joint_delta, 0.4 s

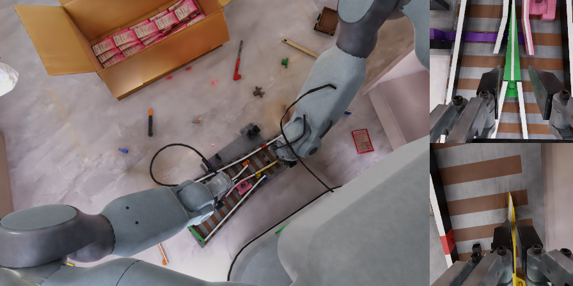R joints 9 78 -121 98 -97 30 -23, 206 -100 30, 0 0 -100, -100 3 0, 6. L joints -8 -48 112 -105 -53 22 -8, 223 139 70, 2 -26 -97, -99 -11 1, 29. Camera 151 199 1089, 21 -14 -97, -55 -84 0

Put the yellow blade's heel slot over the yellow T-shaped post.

R506508498491453519536494 L500500500500500500500499
